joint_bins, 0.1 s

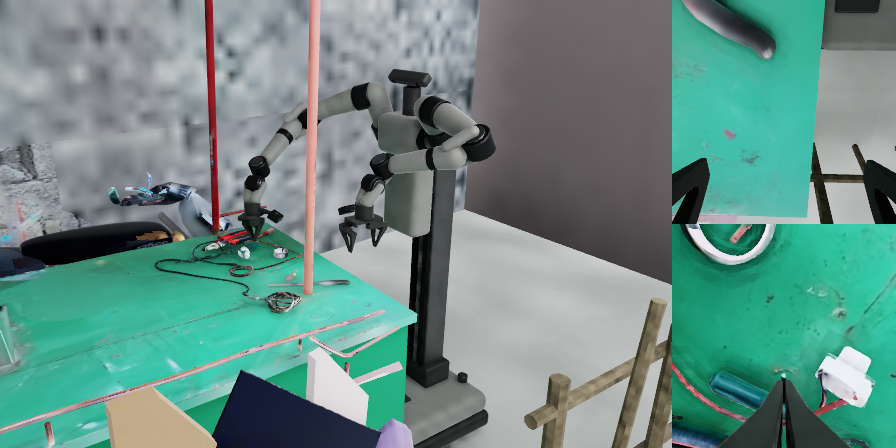R joints -63 46 -78 -75 -16 -11 -59, 464 -250 64, 0 1 -100, 83 55 0, 1. L joints -54 72 -74 -142 -7 59 -57, 310 172 141, 3 0 -100, -100 1 -3, 89. Camera 1312 1494 817, -53 -78 -34, -83 56 0

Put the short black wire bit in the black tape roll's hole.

128 128 128 128 128 128 128 1 128 128 128 128 128 128 128 253
